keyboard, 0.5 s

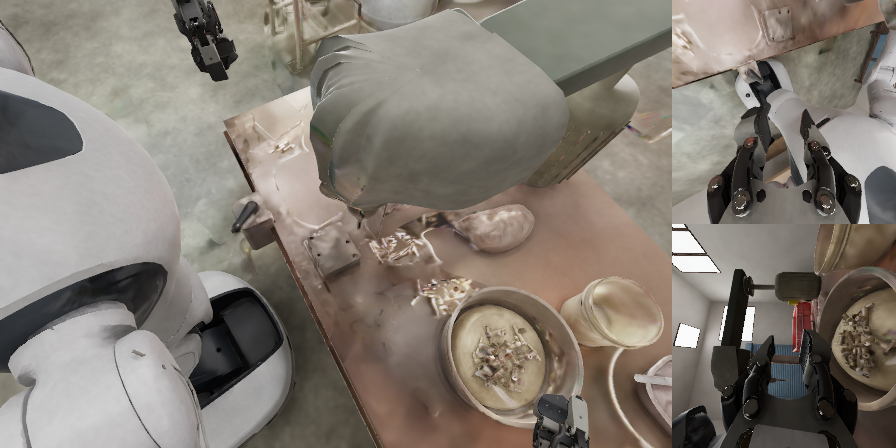R 343 572 -18, 46 0 89, 3 100 -2, 35. L -171 357 420, 22 89 -40, 29 -45 -85, 35. Camera 771, 0 90 43, 100 0 0

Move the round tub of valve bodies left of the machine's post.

R> d9 f5 w2 i8 e9 j15 x1 L> d9 f25 s51 k10 q4 j13 x1
